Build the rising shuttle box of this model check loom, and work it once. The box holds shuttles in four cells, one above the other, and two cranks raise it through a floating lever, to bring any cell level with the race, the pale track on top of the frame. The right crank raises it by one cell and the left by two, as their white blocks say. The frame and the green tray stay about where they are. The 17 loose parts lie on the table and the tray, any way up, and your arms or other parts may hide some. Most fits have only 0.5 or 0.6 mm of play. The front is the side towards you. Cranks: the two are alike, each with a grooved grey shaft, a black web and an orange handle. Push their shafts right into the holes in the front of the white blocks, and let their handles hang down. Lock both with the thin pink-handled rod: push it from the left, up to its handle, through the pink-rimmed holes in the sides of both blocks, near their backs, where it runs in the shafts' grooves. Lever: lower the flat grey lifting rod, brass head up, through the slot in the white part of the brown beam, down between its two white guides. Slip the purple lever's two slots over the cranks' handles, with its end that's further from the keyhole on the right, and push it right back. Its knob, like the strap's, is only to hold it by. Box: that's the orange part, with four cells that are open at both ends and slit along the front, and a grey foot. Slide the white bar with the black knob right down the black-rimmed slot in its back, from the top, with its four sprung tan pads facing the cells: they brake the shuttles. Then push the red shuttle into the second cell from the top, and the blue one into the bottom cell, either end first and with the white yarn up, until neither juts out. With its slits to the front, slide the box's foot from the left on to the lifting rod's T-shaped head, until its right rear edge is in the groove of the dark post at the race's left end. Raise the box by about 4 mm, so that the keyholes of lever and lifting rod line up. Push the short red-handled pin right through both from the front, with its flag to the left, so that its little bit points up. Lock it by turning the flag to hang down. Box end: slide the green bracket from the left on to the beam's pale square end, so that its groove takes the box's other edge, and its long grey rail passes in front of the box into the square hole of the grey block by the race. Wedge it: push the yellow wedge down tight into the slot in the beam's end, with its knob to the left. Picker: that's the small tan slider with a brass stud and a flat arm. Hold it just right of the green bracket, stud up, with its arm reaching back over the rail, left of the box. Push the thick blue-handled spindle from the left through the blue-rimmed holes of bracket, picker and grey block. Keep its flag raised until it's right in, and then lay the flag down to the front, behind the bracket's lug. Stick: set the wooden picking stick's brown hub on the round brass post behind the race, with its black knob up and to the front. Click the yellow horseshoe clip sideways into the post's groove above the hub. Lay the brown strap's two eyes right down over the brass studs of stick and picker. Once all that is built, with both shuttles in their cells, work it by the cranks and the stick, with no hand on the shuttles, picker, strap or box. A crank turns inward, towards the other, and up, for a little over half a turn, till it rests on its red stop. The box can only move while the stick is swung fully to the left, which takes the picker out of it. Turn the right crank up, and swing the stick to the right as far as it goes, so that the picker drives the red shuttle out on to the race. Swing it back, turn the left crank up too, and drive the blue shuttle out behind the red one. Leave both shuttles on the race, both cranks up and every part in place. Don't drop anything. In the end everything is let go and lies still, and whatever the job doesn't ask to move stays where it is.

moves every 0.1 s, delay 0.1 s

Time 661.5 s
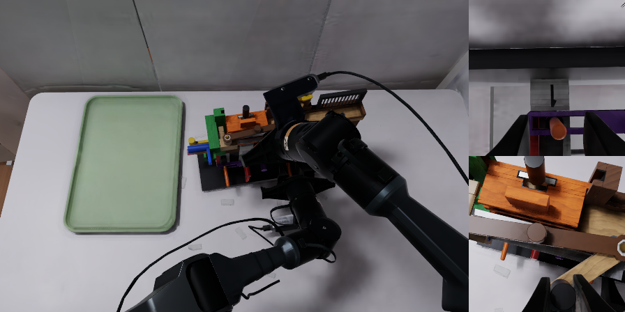C566 R515653327479587545591499543013 L529703336485550585401499483033

hold
L502499499
hold
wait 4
L501500499500500500495
L501500499500500500495
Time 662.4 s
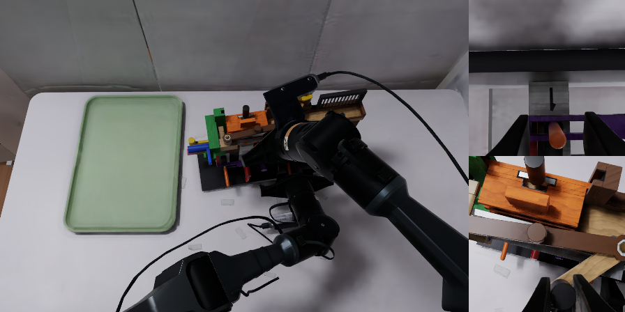C566 R515653327479587545591499543013 L529704337485550585401499484032

L501500499500500500492
L501500499500500500492
L501500499500500500492
L501500499500500500492
L500500500500500500492
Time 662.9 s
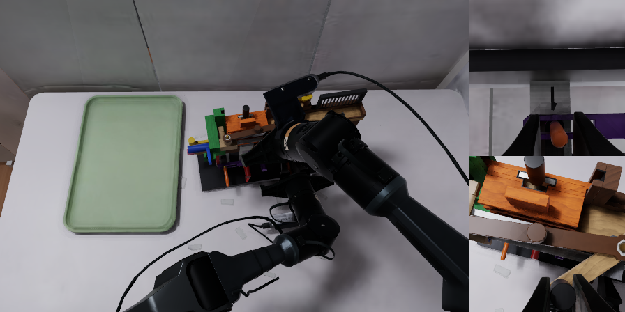C566 R515653327479587545591499542013 L529703337486550585401499484019

L500500500500500500493
L499501500500500500494
L499500500500500500495
L499501500500500500495
L500501500500500500495
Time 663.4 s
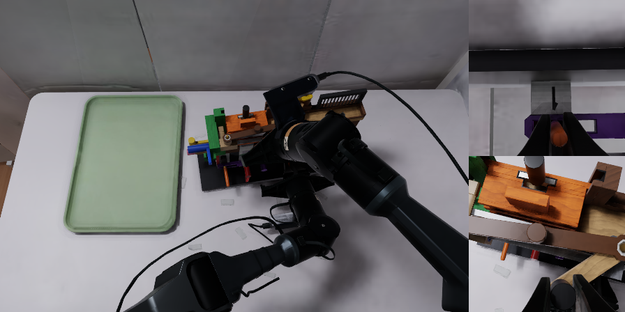C566 R515653327479587545591499542013 L529703337486550586401499484007

L500501500500500500495
L500500500500500500495
L500500500500500500495
L500500500500500500506
hold
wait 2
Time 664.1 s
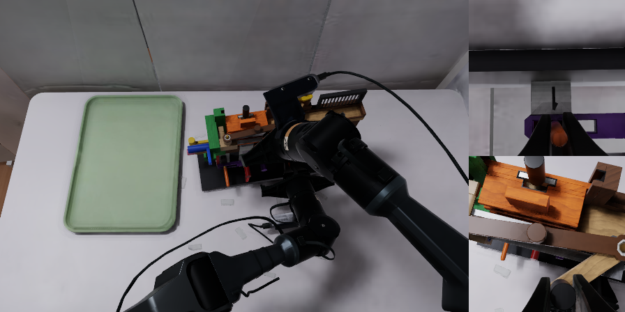C566 R515653327479587545591499542013 L529703337486550586401499484007

L497501501500498500509
L494501501500497500500
L491501502500496500500
L488502503500495500500
L486499502501495500500
L484497502501496501500
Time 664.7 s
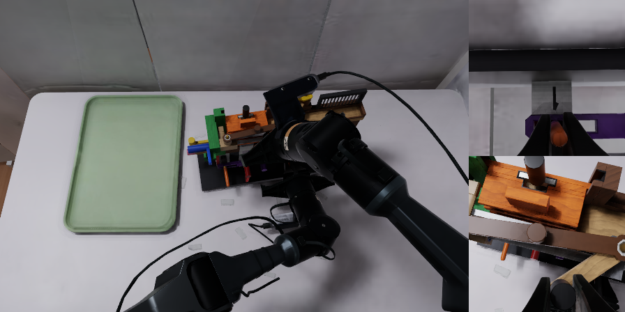C566 R515653327479587545591499542013 L529703337486550586401500484007

L483495502502496501500
L484493502502497501500
L486490502502497500500
L488488502502498499500
L491487502502498499500
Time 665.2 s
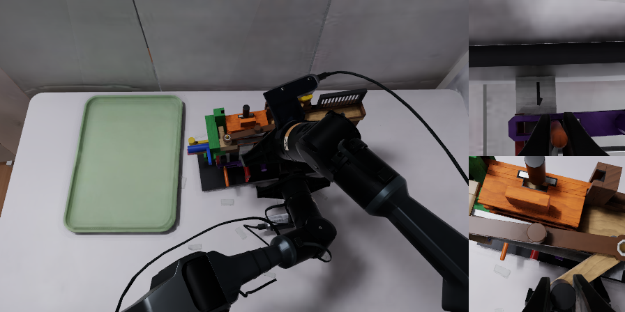C566 R515653327479587545591499542013 L526702336484548586401498483007

L493485502503499499500
L494487502
L494489503502498499500
L497493503500499498500
L498496501
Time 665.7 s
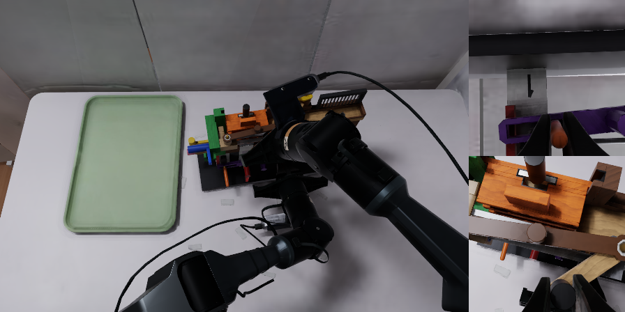C566 R515653327479587545591499542013 L525701336484548587401497483007

L499498501498500498500
L500500500497501498500
L499499500498501498500
L499498500
L498498500
L498498500
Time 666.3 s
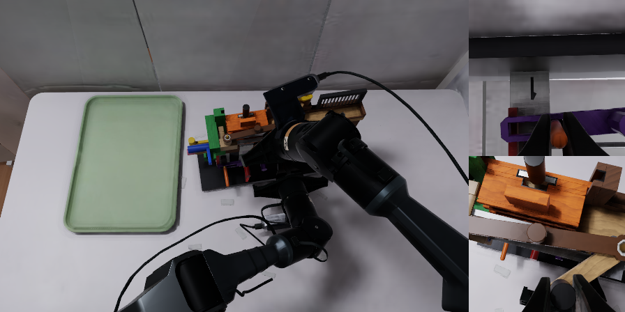C566 R515653327479587545591499542013 L525701336486549586401499485007

L498498500
L498498500
L498498500
L498498500
L499498500
L499498500
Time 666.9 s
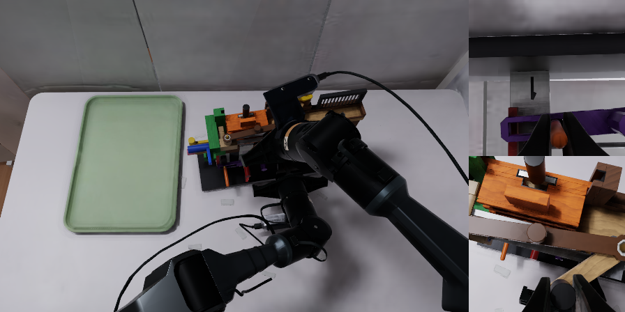C566 R515653327479587545591499542013 L525701336487550586401499485007

L498498500
L499498500
L499499500
L497495502502497500500
L495492503503495500500
L494490503504495500500
L494487502504496500500
L496486501503498500500
L496484501503499500500
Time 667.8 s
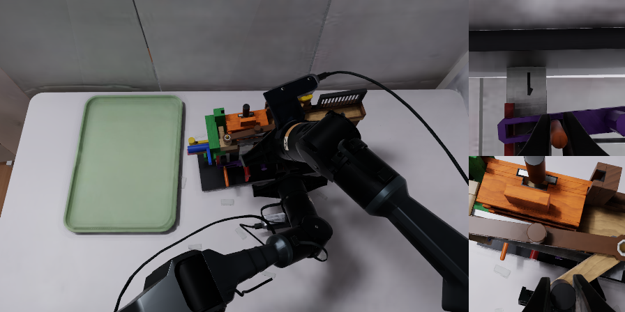C566 R515653327479587545591499542013 L524700336485549586401499484007

L497482500503499500500
L499482500503500500500
L501481500503501500500
L503481500503501500500
L505481500503502500500
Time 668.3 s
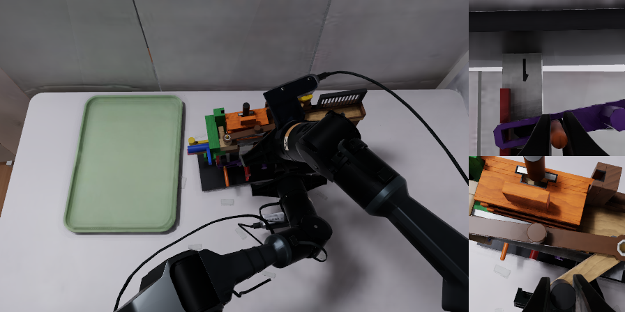C566 R515653327479587545591499542013 L523697336485548586401499484007

L507482500502502500500
L510482500502503500500
L512482500501503500500
L511484499
L510487498
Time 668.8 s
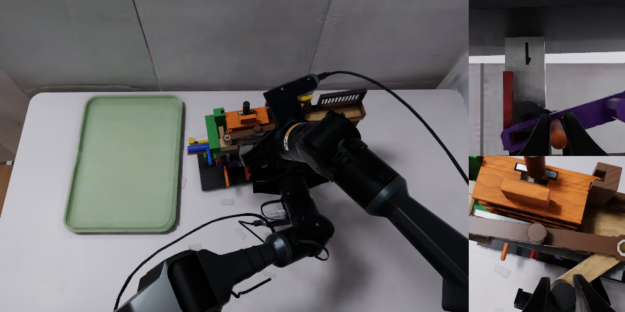C566 R515653327479587545591499542013 L524694336486548587401498485007

L506493498500501498500
L503497499499499498500
L501499499498498498500
L501500499498498499500
hold
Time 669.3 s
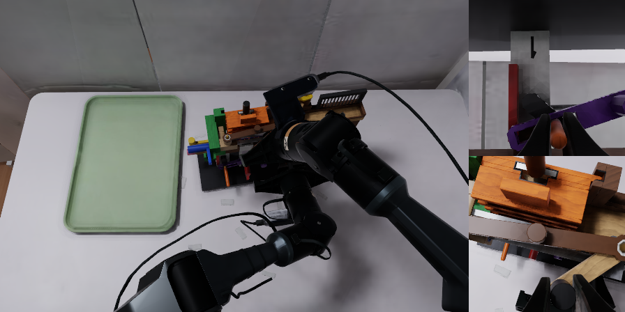C566 R515653327479587545591499542013 L525693336486549586401500484007

hold
hold
hold
hold
hold
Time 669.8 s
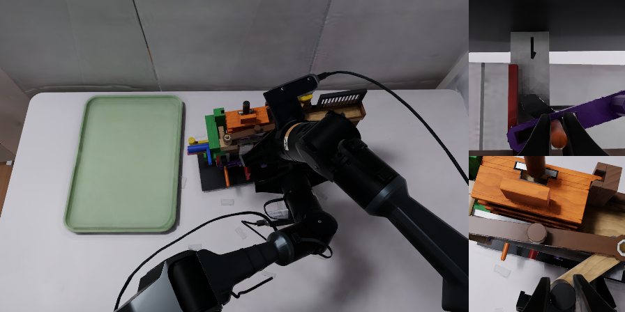C566 R515653327479587545591499542013 L525693336485550585401500483007

hold
hold
L502497500501502500500
L505494499502503500500
L507493499502504500500
L509491499502505500500
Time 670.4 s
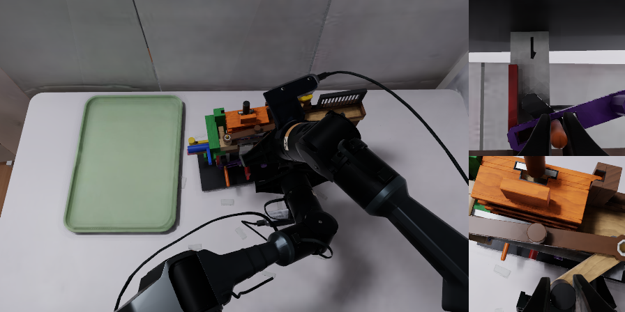C566 R515653327479587545591499542013 L525693336485549586401499483007

L511491499501504500500
L513491499501504500500
L516492499500504499500
L515495498499503499500
L514498498498503499500
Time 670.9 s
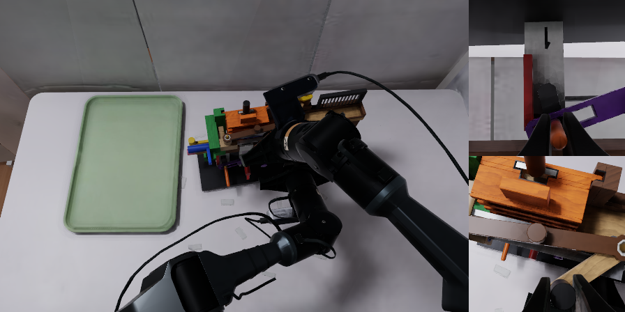C566 R515653327479587545591499542013 L528691337488549586401499486007

L514499497
L513501497498502499500
L513503497
L512503496
L510502496499503499500
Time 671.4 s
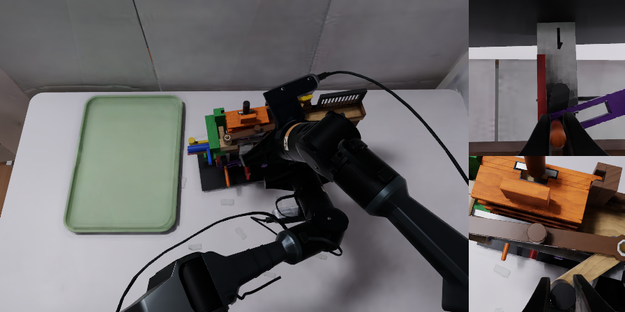C566 R515653327479587545591499542013 L530691337486550585401499485007

L511502496499503499500
L508502497499502499500
L505501499500501499500
L502501499501500498500
L500501500
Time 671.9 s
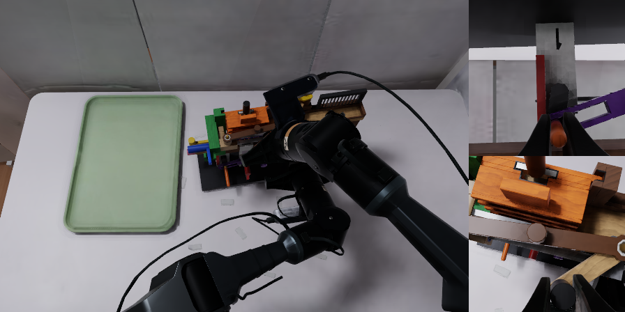C566 R515653327479587545591499542013 L530691337485550585401498484007

hold
L502501500
L502501500
hold
L502501500
L502500500
L502500500
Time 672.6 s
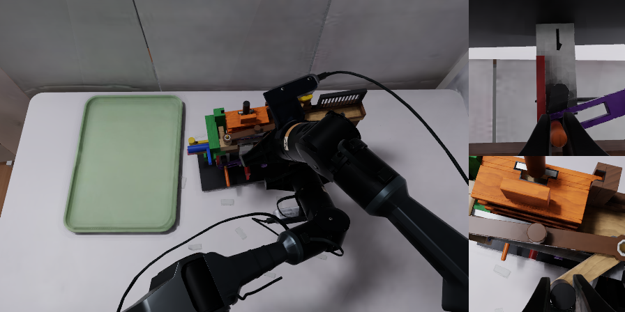C566 R515653327479587545591499542013 L530691337485550585401499484007

hold
hold
L501500500500500499520
L501500500500500500520
L500500501500499500510
